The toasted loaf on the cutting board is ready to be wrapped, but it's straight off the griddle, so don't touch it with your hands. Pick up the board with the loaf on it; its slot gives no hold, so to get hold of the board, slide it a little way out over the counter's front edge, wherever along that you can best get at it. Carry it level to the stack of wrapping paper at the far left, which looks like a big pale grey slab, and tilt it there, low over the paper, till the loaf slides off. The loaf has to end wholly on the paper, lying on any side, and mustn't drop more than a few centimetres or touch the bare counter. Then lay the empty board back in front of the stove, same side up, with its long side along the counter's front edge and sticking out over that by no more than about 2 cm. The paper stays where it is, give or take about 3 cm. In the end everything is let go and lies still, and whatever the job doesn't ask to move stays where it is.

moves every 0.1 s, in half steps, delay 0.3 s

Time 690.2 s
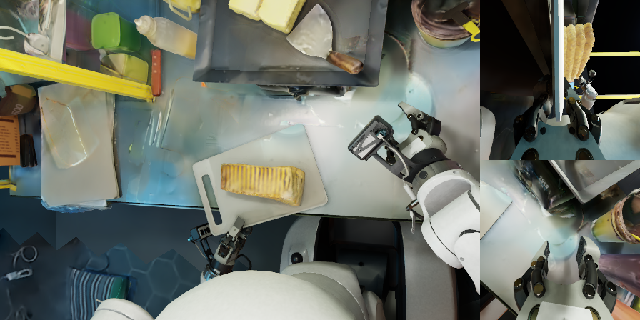C616 R489690267457561567568473568055e560668161 L398714208541500591499400500007e403653114

L496470504506498499494
L496480504506498499494
L500482504
L500480504
L498478504
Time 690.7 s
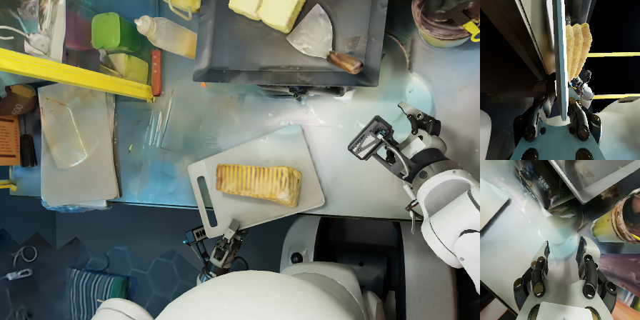C616 R489690267457561567568473568055e560668161 L398710207540499592498400499008e404650113

L498480504504498500494
L498480504506498499494
L497482506
L500486504
L500490504
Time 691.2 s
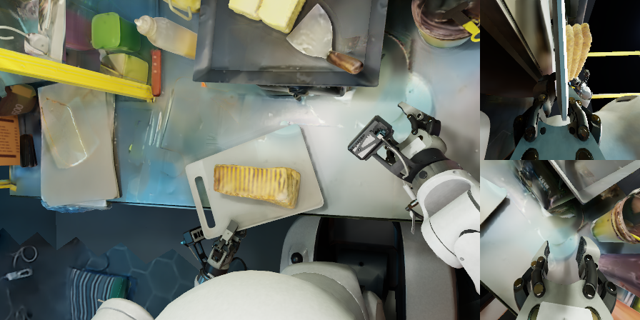C616 R489690267457561567568473568055e560668161 L398708207540498591498400498008e404649112

L500492504
L500492504
L500492504
L500492504
L500494504
L500496502
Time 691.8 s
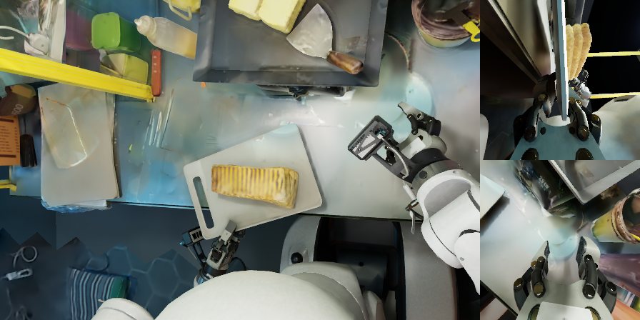C616 R489690267457561567568473568055e560668161 L397706207540496592498400497008e404649112

hold
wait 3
L472488499500494500494
L444474496500490500494
L432472495500488502494
L434476493498490502494
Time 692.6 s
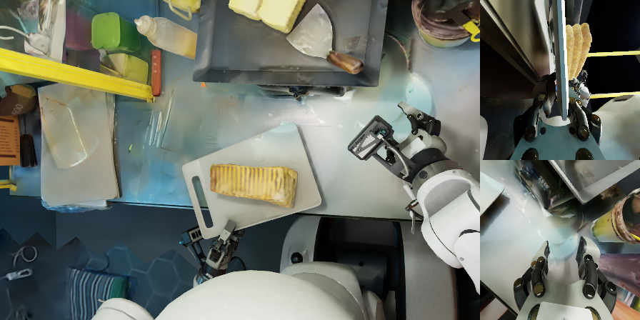C616 R489690267457561567568473568055e560668161 L396705208539495592497400496008e403648111

L432478495498490500494
L430480494500490502494
L428486494500490502494
L426490494498488502494e492506503
L424492492498488502494e495510506
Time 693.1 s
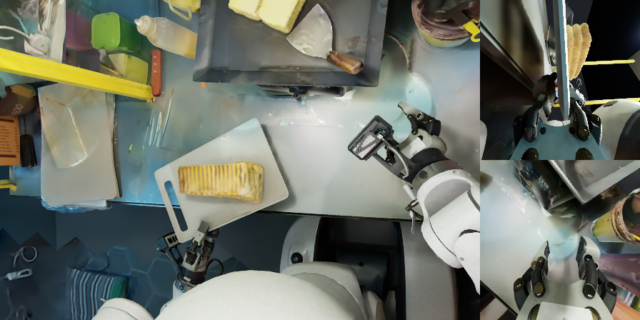C616 R489690267457561567568473568055e560668161 L380698207531495595498400496008e399645109

L450494495500492500494
L448498496500494500494
L436500495500492500494
L420498493500488502494
L444500496498492502494e491514509
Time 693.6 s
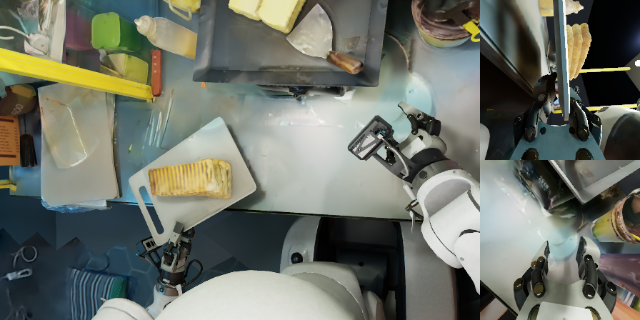C616 R489690267457561567568473568055e560668161 L364696205523495597498400496008e396647109

L444500496498492500494e491516509
L434498495500490500494
L420496493500488502494
L442498496500492502494
L442500496500492500494
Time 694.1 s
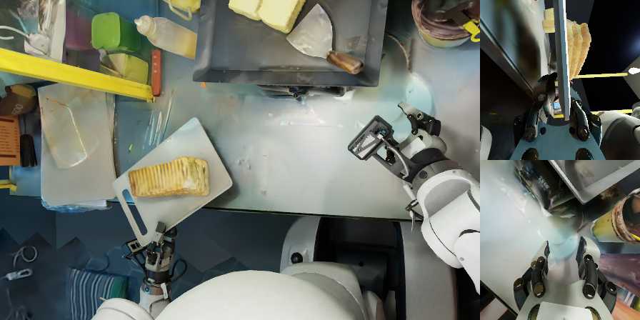C616 R489690267457561567568473568055e560668161 L350695204516496599498400496008e391649111

L432500497500490500494
L418496495500486502494
L442498496500490500494
L442500498500488500494
L432500499500486500494
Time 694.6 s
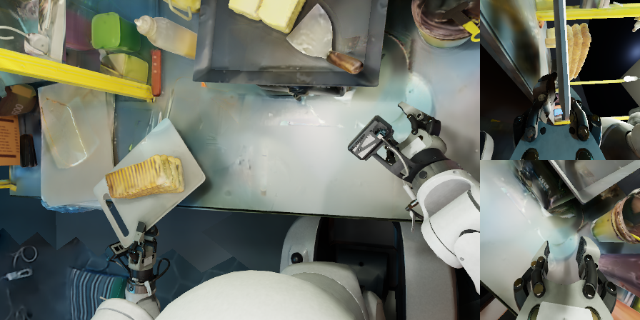C616 R489690267457561567568473568055e560668161 L332695203507496600499400496008e384651113

L418496497500484502494
L442498498500488502494
L441498502500488500494
L429500504500488498494
L417496505500484500494
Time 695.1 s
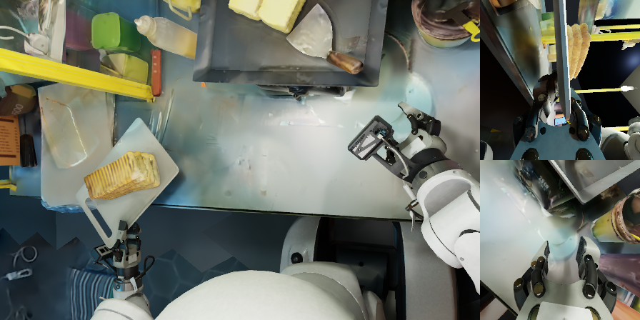C616 R489690267457561567568473568055e560668161 L317695203497496600500400496008e378653116

L447498502500490502494
L451498507498494500494
L434498513498494498494
L426494514498492498494e467516529
L428496516498492498494e464514532
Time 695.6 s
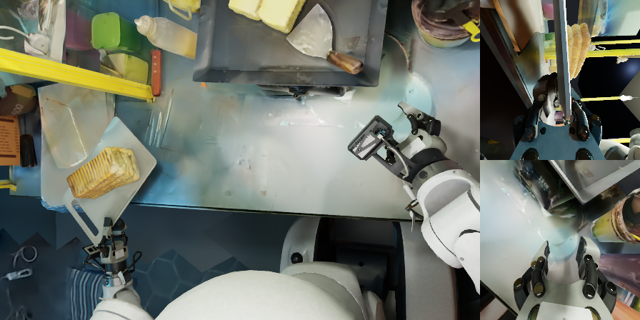C616 R489690267457561567568473568055e560668161 L304696204489497599499400497008e372655119

L427496520498494498494
L434494519
L434494519498496498494
L427496520496496496494
L438494519496496496494
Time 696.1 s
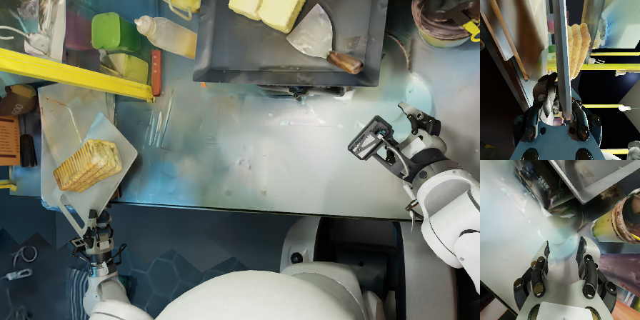C616 R489690267457561567568473568055e560668161 L287696209485500599496400499008e362657127

L446496520495496493494
L444498518493496491494
L459494512497496494494
L473492507495498491494
L477498506488498485493
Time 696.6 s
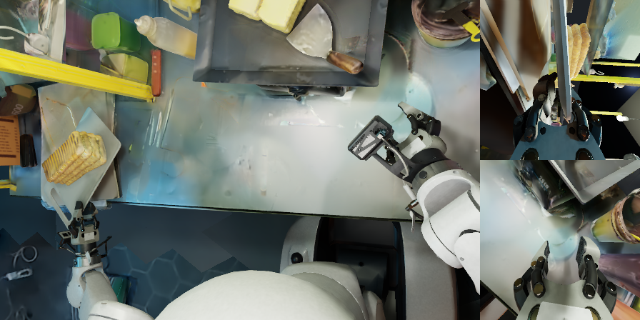C616 R489690267457561567568473568055e560668161 L273697214482506598489401505008e352656133

L479492506486498482493
L487488507490500485493
L488486503491500489493e492488495
L488488501491500491493
L488486501495498493494
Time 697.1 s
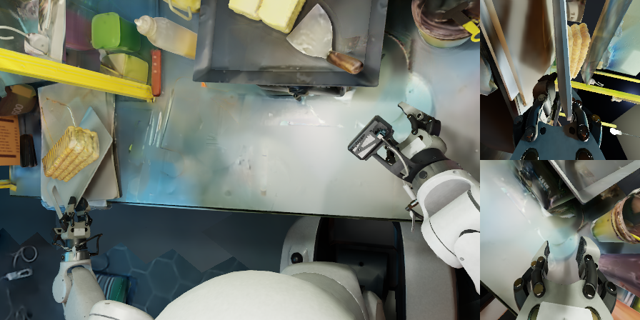C616 R489690267457561567568473568055e560668161 L269696217483518597475404513008e347653134

L488486501495498493494
L490486501496500496494
L490486499496500496494
L490486499496498496494
L490486501494498495494
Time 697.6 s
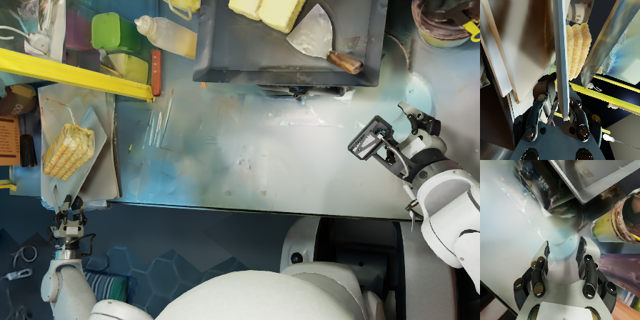C616 R489690267457561567568473568055e560668161 L267694218485524596469407519008e346650133

L490486501494500495494
L490486499496500496494
L490486499496498496494
L490486499496498496494
L490486501496500496494
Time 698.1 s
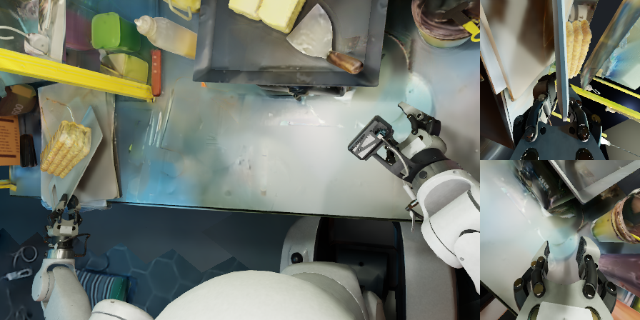C616 R489690267457561567568473568055e560668161 L266692218487529595464410522008e344647133

L490486501494500495494
L492488499
L492494495
L494498495
L494498495
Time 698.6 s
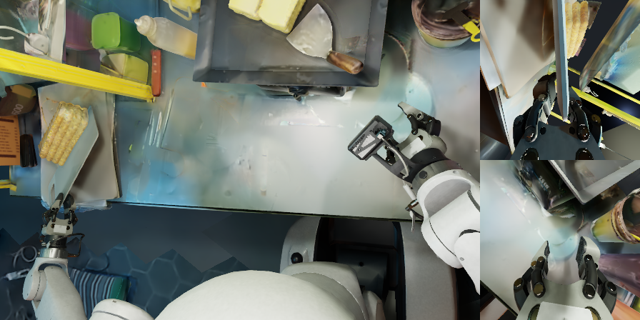C616 R489690267457561567568473568055e560668161 L265690219488532594460412525008e343645133

L494496497
L494496497
L496498498
hold
hold
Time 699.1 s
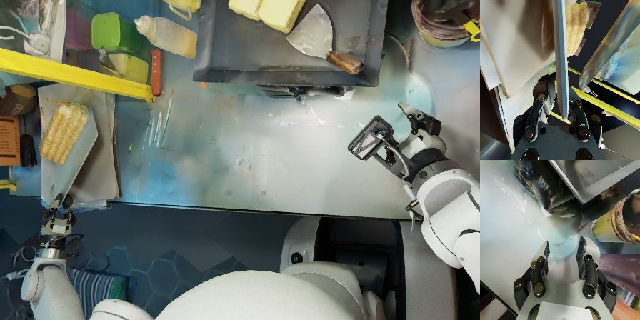C616 R489690267457561567568473568055e560668161 L265689219488533594460412525008e343645131

L522500480
L546500463
L539502470
L541500472
L552498465
L541502470
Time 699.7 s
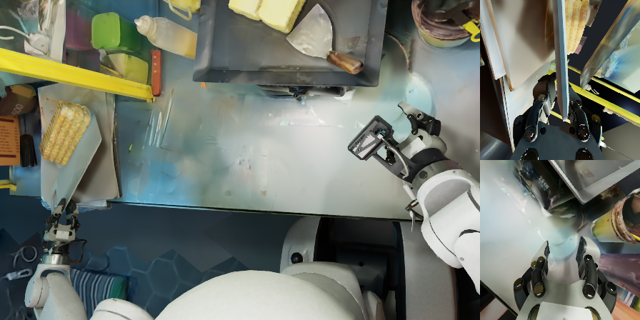C616 R489690267457561567568473568055e560668161 L270689214487533594460412526008e348645126

L539502470502500500494
L552498465504500504494
L544502469
L544504467505502507494e546510481
L552502463509506511494e554516482
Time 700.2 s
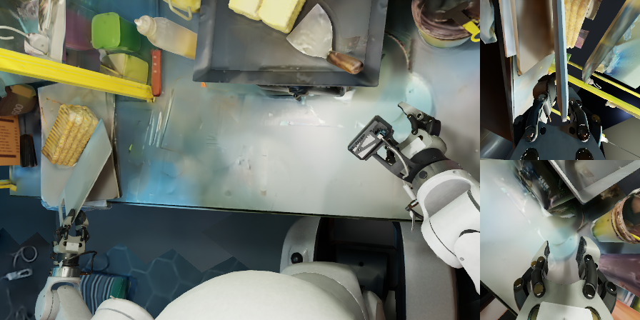C616 R489690267457561567568473568055e560668161 L282689206487531594461411524008e358644118

L550508463509504509494
L553504474511506511494
L567504479513510513494
L564508485511510511494
L564508499509512507494
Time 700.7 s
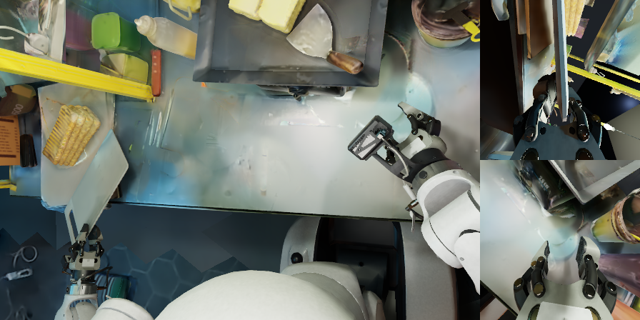C616 R489690267457561567568473568055e560668161 L292689198488525596469407520008e369646113

L571506514509516507494
L576506518509518507494
L574506524508518505494
L573506528506518503494
L573504532506518503494
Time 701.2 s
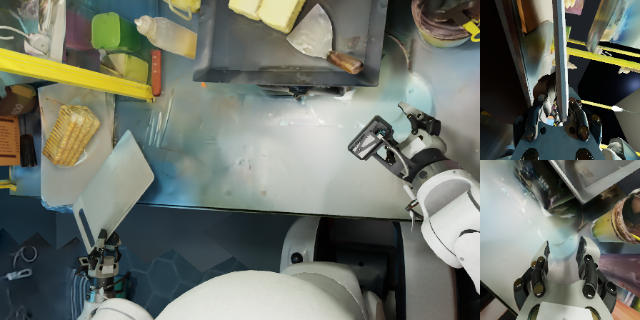C616 R489690267457561567568473568055e560668161 L309690197497515599481403514008e378648112

L554504524504512502494
L556502522504514502494
L566504523506518503494
L575504528506520501494
L554504522504514500494
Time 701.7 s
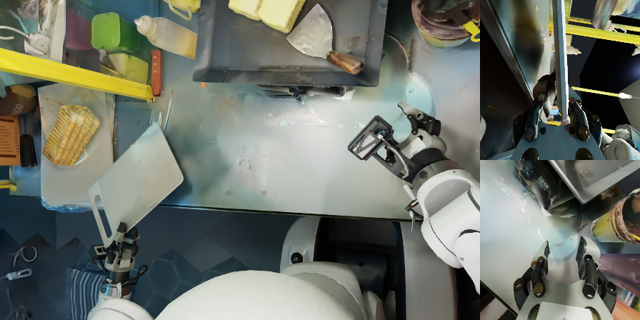C616 R489690267457561567568473568055e560668161 L326691203511511599487402512008e382650112

L556502520504514500494
L568504519502516500494e497488492
L580504523502520500494e493486491
L557504516502516498494
L557504516502516498494
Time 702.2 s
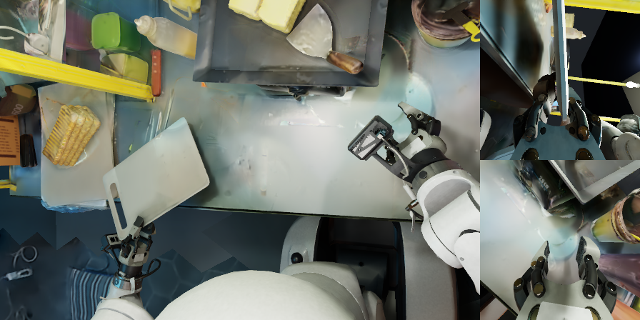C616 R489690267457561567568473568055e560668161 L341692208526508596491401511008e384650112

L568504519502518500494
L580504523502522500494
L559502516502516498494e484490496
L557502514502514498494e482488496
L569506513502516498494
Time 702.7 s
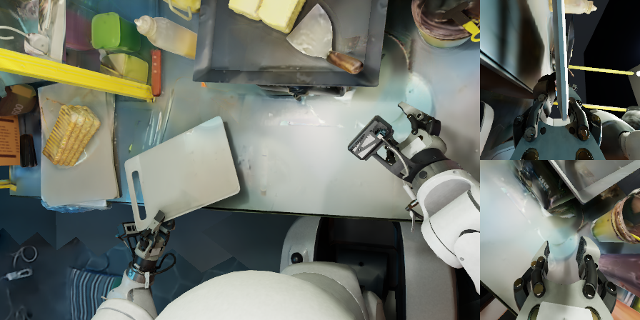C616 R489690267457561567568473568055e560668161 L357694212540508591493401511008e383649111

L581506517502520498494
L557502514502514498494
L555504508504510498494
L568510503504510500494e506498497
L580512503504510498494e508498497
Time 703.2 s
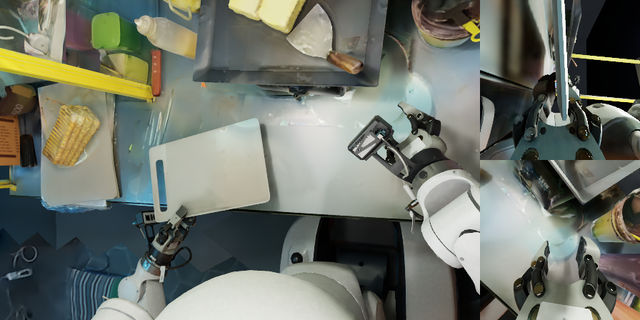C616 R489690267457561567568473568055e560668161 L372695216552506585495401511008e381649111

L556508500504508498494
L553510494504504498494
L564516489506500499494
L576520486506500497494
L553514492
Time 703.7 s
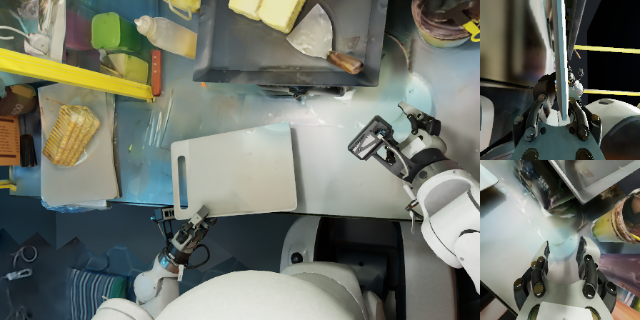C616 R489690267457561567568473568055e560668161 L386698215558504582497400507008e384649111

L551514489504500498494
L562518487508500501494
L572524484506500499494
L551514491504498496494
L551516493504498496494
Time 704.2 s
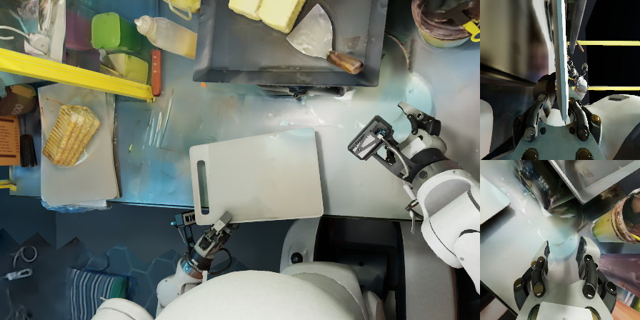C616 R489690267457561567568473568055e560668161 L401703212558500581498400502008e393650111

L561522491506498499494
L563522491
L557524496502496496494
L556528500504494498494
L548530501
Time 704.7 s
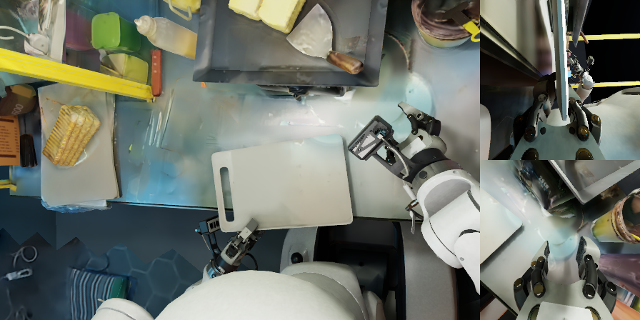C616 R489690267457561567568473568055e560668161 L415709208557497582498400498008e402651113

L536528504500496496494e503514510
L520514504500498498518e494508503
L516502502500502498518
L508498503500502500514
L508500501
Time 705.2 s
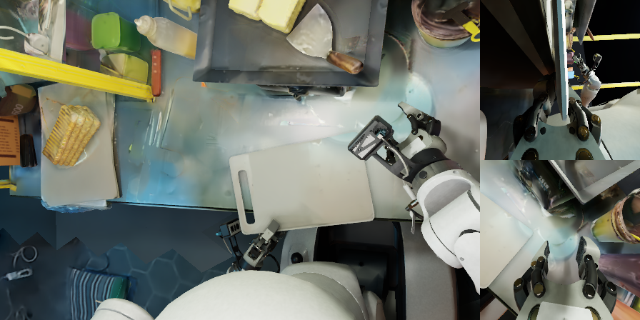C616 R489690267457561567568473568055e560668161 L423716208554496584498400497010e408653116

L506500501
L506500499
L506500499
L498502484
L491502471496500502500
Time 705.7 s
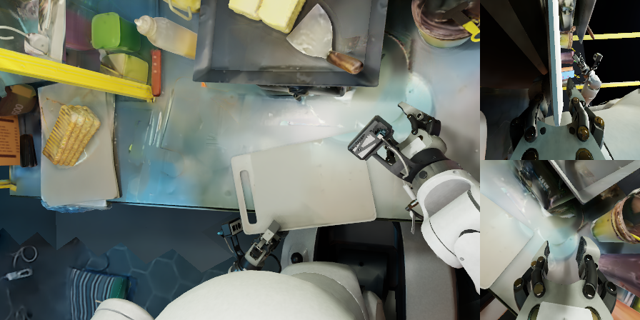C616 R489690267457561567568473568055e560668161 L424715208554496584498400496024e407653115

L492504465
L494502479
L496502483
L494502483498500502500
L491502487e505492494
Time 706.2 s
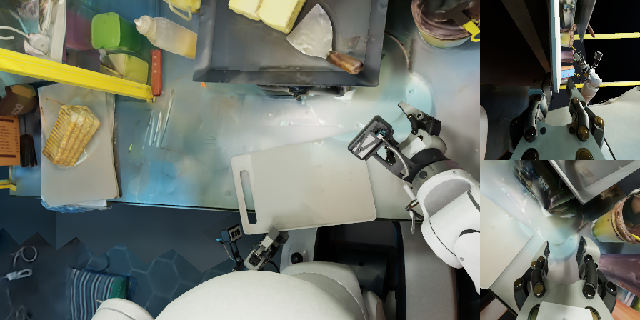C616 R489690267457561567568473568055e560668161 L423716203554498584498400498024e407651114

L493500487e501492494
L495500487
L493502487498500502500e502494496
L493502489e499492494
L497500490
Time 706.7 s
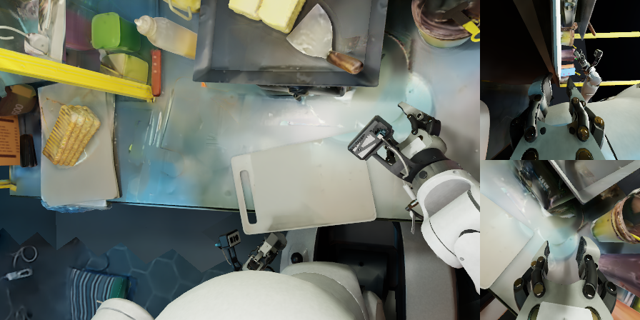C616 R489690267457561567568473568055e560668161 L422716200555499584499400499024e410650114

L498500496500498500476
L498500498498498500476
L498500502500500500488e492498495
Le487498495
hold
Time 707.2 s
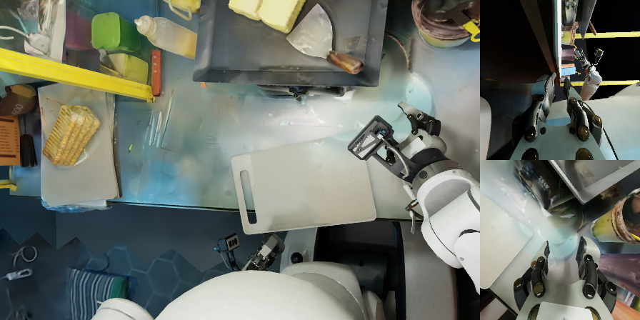C616 R489690267457561567568473568055e560668161 L421716198554500584499400501007e412649114

hold
hold
hold
hold
hold
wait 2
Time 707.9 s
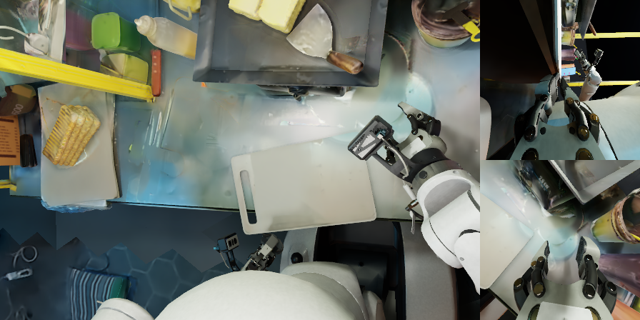C616 R489690267457561567568473568055e560668161 L421716198555500584500400500000e411650114

L497500512
L491500523
L486498533
L484498535e468510499
L484498535e464510496
L491496531
L490496535
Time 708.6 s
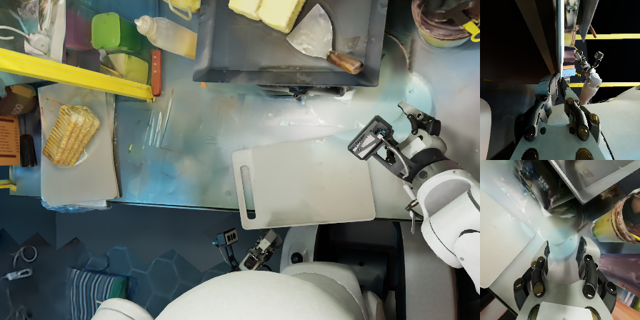C616 R489690267457561567568473568055e560668161 L418717203554501584500400501000e409651115

L486496537
L490498521500500502522
L493498507500500502522e484500496
L481498488500498500525e471492489
L473498475502500500512
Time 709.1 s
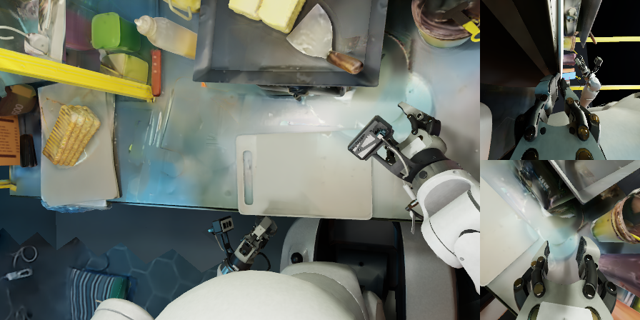C616 R489690267457561567568473568055e560668161 L416716210555501584500400501006e404654115

L471502473500500500506
L484502484
L487502487500500500510
L485500488500500500510
L485502486498502500506e504500500
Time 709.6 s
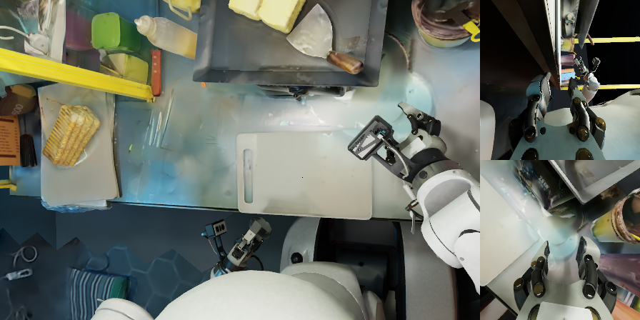C616 R489690267457561567568473568055e560668161 L411716206554501584500400501031e399653113

L487500489e508500501
L487500495
L488500495
L489500493
L489500491
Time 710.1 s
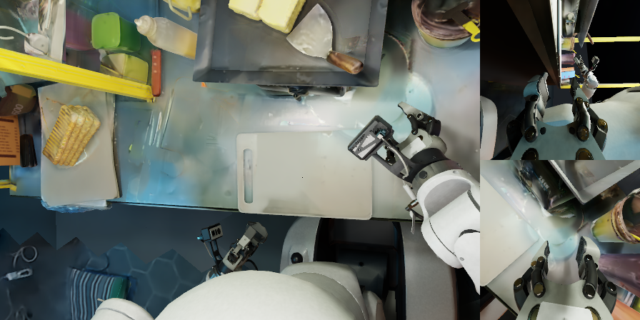C616 R489690267457561567568473568055e560668161 L408716203555501584500400501040e398652113

L495500493
hold
hold
hold
hold
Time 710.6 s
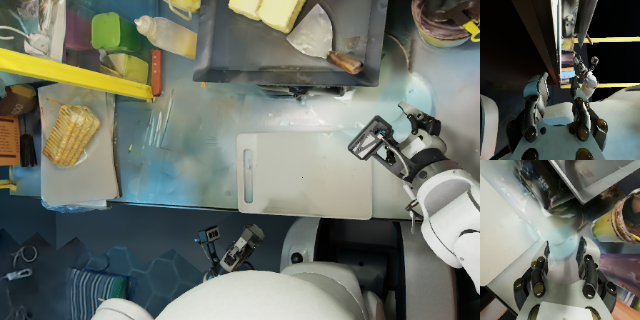C616 R489690267457561567568473568055e560668161 L406716201555501584500400501040e397652113

hold
hold
hold
hold
hold
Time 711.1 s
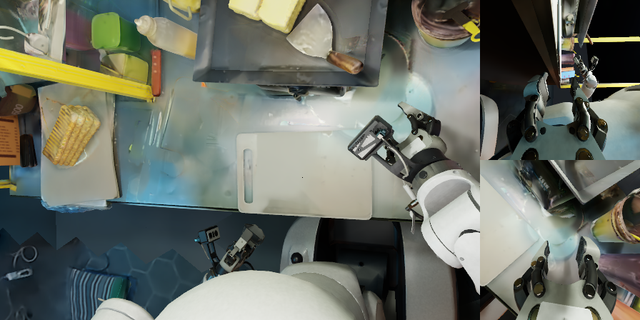C616 R489690267457561567568473568055e560668161 L406716201555501584500400501040e397652113

hold
hold
hold
hold
hold
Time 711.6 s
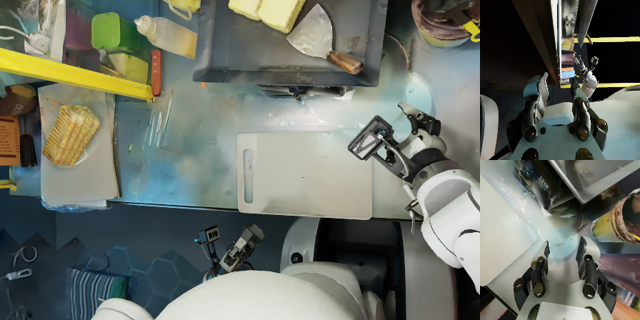C616 R489690267457561567568473568055e560668161 L406716201555501584500400501040e397652113

done
